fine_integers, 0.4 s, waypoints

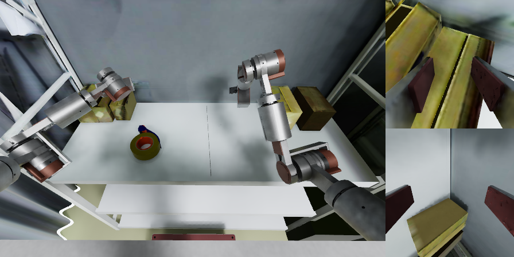R 710 -225 179, 62 -22 -75, 77 -1 64, 84. L 796 390 122, 63 24 -73, 37 -93 1, 41. Base. Head 0 48. Camera 63 3 660, 67 0 -75, 0 -100 0
70975,-22482,17886,18288,16635,4415,8377,79594,39042,12238,-27594,-5258,-10834,4059,0,0,0,0,8370

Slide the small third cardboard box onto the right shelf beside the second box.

70973,-22464,17881,18287,16642,4418,8400,79109,36744,12325,-27784,-5581,-11151,4018,0,0,6,2,8363
